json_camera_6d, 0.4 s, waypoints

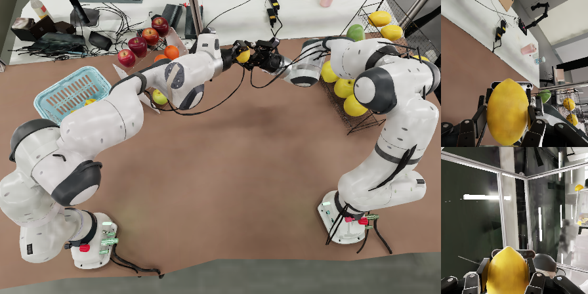R 83 -366 950, -82 -15 -55, -55 43 71, 51. L 74 -342 930, 56 -43 70, 55 -44 -71, 58. Camera 1158, -2 -40 -92
{"right": {"position": [0.083, -0.366, 0.950], "rotation": [-0.136, -0.889, 0.438, -0.554, 0.435, 0.710], "gripper": 0.051}, "left": {"position": [0.074, -0.342, 0.930], "rotation": [-0.618, -0.786, 0.014, 0.548, -0.443, -0.710], "gripper": 0.058}}

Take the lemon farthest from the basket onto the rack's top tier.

{"right": {"position": [0.083, -0.367, 0.952], "rotation": [-0.133, -0.887, 0.442, -0.549, 0.437, 0.713], "gripper": 0.010}, "left": {"position": [0.073, -0.344, 0.930], "rotation": [-0.622, -0.783, 0.013, 0.546, -0.446, -0.709], "gripper": 0.078}}
